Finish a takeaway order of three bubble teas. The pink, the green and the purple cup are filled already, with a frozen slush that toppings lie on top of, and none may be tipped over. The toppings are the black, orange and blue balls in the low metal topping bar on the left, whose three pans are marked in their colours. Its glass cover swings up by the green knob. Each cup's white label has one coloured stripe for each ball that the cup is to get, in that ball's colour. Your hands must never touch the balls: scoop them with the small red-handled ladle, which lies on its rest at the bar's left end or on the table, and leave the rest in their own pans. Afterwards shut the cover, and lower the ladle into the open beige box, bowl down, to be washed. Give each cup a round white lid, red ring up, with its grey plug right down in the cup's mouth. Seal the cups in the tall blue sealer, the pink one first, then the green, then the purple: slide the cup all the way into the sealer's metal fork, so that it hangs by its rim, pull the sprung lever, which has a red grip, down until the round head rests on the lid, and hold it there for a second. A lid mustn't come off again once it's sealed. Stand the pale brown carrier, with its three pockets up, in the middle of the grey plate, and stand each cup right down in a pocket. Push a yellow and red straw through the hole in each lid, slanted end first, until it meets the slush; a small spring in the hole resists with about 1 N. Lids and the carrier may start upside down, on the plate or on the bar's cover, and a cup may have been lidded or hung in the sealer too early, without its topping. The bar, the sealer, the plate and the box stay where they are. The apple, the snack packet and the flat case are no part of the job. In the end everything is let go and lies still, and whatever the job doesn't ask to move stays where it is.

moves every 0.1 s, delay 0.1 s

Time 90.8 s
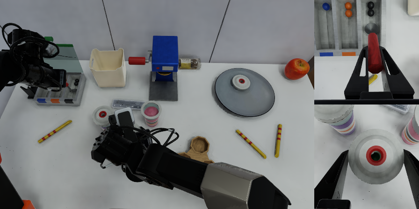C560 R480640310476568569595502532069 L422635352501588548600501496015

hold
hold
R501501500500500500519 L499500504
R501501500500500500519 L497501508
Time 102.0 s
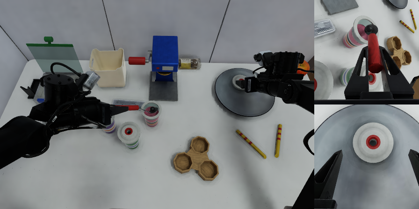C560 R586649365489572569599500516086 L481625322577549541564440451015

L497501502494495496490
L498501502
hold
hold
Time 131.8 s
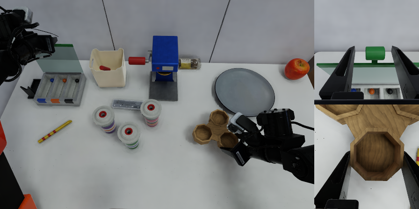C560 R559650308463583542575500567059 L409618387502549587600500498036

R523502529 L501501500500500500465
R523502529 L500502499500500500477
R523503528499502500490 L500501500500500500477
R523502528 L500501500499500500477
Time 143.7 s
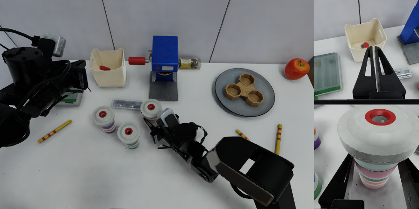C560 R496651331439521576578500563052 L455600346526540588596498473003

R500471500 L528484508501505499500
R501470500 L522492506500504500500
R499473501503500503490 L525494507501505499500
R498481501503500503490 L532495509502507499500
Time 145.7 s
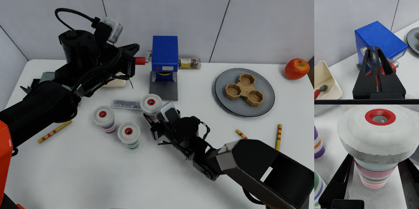C560 R496644331439523576578500562052 L490596353556525579581500442003

L502504501
L501502501
L501502501
L501502501
hold
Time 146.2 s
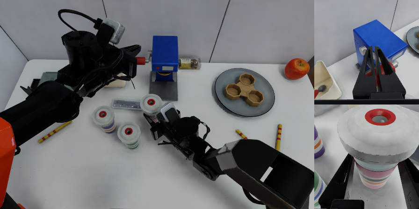C560 R496644331439523576578500562052 L491596353557526578581500442003

hold
hold
hold
R506501508501507500490
R512501515501515500490
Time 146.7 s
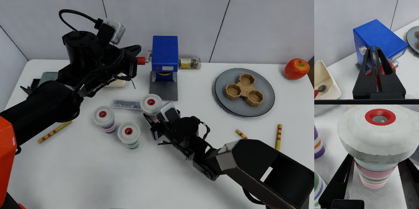C560 R497643333442523579581500559052 L491596354557526578581500441003

R514501520500519500490
R513502520500519500490
R513502521500516500490
R511503520500513499490
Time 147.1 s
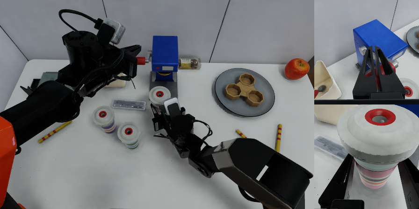C560 R504643340463522590593500538052 L491596354557526578581500441003

R510503518500511499490
R507502513500507500490
R504502511500504500490
R502502511
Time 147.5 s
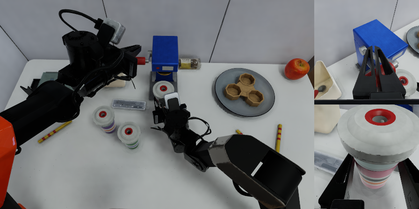C560 R507643345475522594597500526052 L491596354557526578581500441003

R502503512
R502503511
R502503510
R501502509500501499490
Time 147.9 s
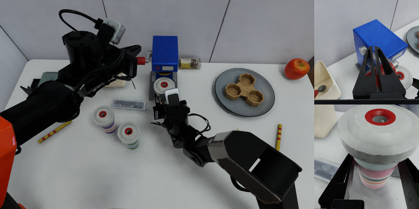C560 R507643349476521595597500525052 L491596354557526578581500441003

R501502509
R501502507
R502502504
R501502502
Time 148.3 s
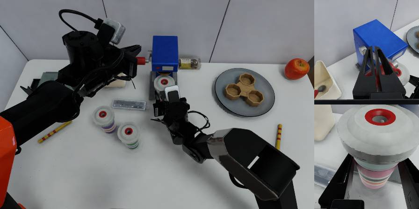C560 R507643351476521595597500524052 L491596354557526578581500441003

R501503501
R501502501
R500502501
R500502501
R500502501
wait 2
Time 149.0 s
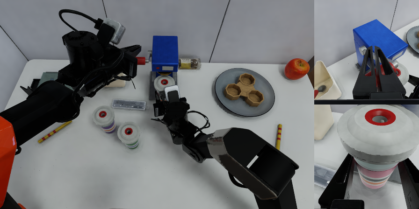C560 R507644351477522595597500524052 L491596354557526578581500441003

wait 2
R500500503
R500500506
R501500508499501500490
R501500508
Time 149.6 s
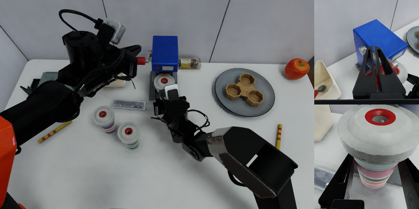C560 R508644353477522595597499524052 L491596354557526578581500441003

R500499506
R500499506
R500500507
R500501507
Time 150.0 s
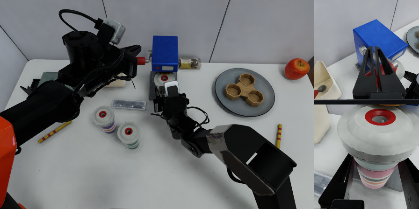C560 R508644355477522595597499524052 L491596354557526578581500441003

R500500507
R500500507
R500500507
R500500507
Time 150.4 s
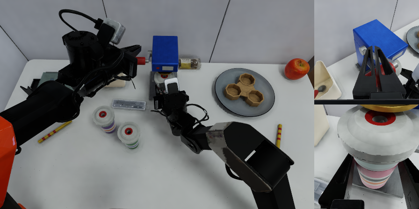C560 R508644359477522595597500523052 L491596354557526578581500441003

R500500507
R500500506
R501499507
R500500507
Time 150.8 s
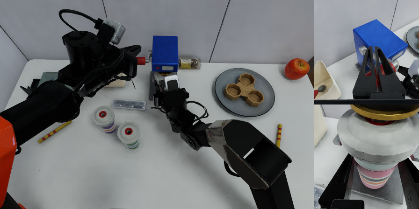C560 R508644361477523595597500523052 L491596354557526578581500441003

R500499507
R500500507
R500499508
R500500507
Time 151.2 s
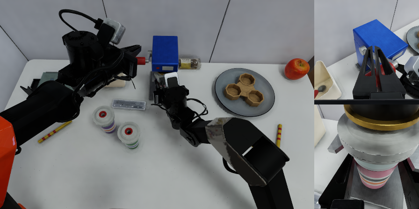C560 R508644364477523595597500523052 L491596354557526578581500441003

R500499506
R500500506
R500499506
R500500500
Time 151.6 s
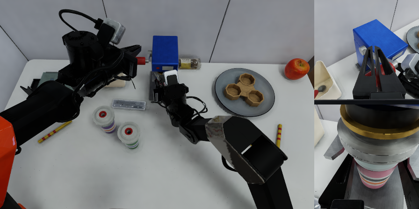C560 R507644365477523595597499523052 L491596354557526578581500441003

R500500500
hold
hold
hold
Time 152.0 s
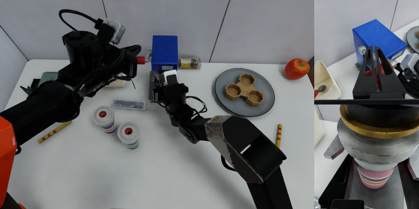C560 R507644365477523595597500523052 L491596354557526578581500441003

hold
R500503500 L500510498
R500505500 L500521497
R500507500 L500528492
R500509500 L499526489
R501509500 L499518492
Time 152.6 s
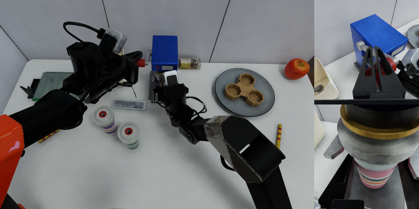C560 R507644365477521595597500523052 L491603352557524578581500441003

R501507500499500499514 L499517493
R501506499499500499513 L499518494
R501506500499500499510 L499517495
R501508499 L499515497
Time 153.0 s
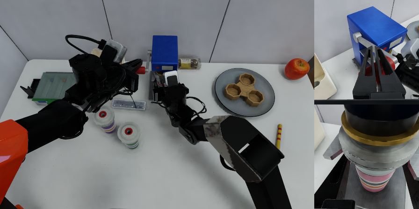C560 R507644366477520595597501523064 L491607350557523578581500441003

R501508499498500498500 L499515498
R500506499 L500514498
R500504499 L499514498
R500503499 L499515499
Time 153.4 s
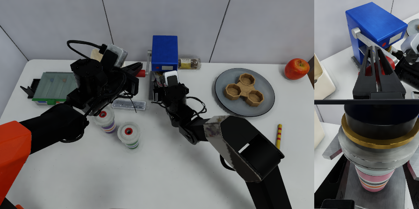C560 R507644366477520595597501523064 L491609349558522579581501441003

R500502499 L500516499
R500502499 L500516499497500501500
R500502500 L499517499497500501500
L499517499497500502500
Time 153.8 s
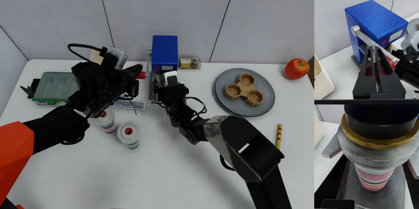C560 R507645366477521595597500523064 L491611349558522579581500441003

L499515500497500502500
L499511500
L499511500497499501500
L499511500497499501500
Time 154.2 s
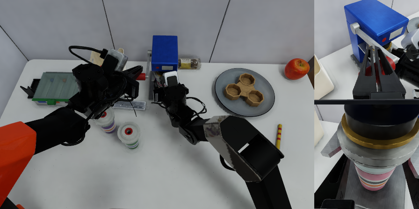C560 R507645366477521595597500523064 L491612349558522579581500441003

L500511500497500502500
L500511500497500502500
L499510500
L499510500
L500509500
L500509500
L500509500
L500509500
L500509500
L500509500
L500509500
L500509500
L500509500
L500509500
L498498503
L497487506
L498476509
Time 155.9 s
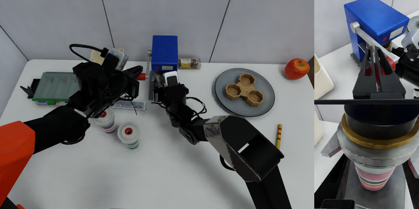C560 R507645366477521595597500523064 L491612349557527577580500440003

L498465512
R500500500500500500460 L499456512504499498500
R500500500500500500460 L499453511504500498500
R500500500500500500460 L499467506503500498500
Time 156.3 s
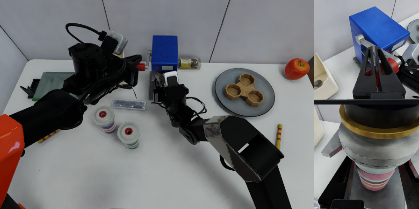C560 R507645366477521595597500524053 L491601353557528577581499441003

R500500500499500500460 L499480503503500498500
R500500500499500500460 L499489500503500499500
L499487500504500499500
R499497494 L499485500504500498500
